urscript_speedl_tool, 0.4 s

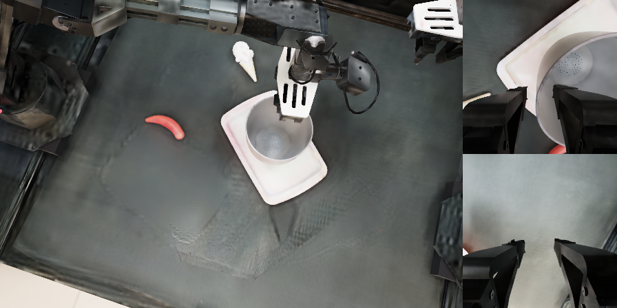R 346 570 314, 0 100 0, 100 0 -4, 30. L 96 637 258, -2 100 -8, -12 -8 -99, 25. Camera 734, 0 97 24, 100 0 0

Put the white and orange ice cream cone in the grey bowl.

speedl(in_tool([0.000, 0.000, 0.000, 0.00, 0.00, 0.00]), a=5) # right
rq_move(130) # right
speedl(in_tool([0.000, 0.001, -0.020, 0.00, 0.00, -0.01]), a=5) # left
rq_move(139) # left
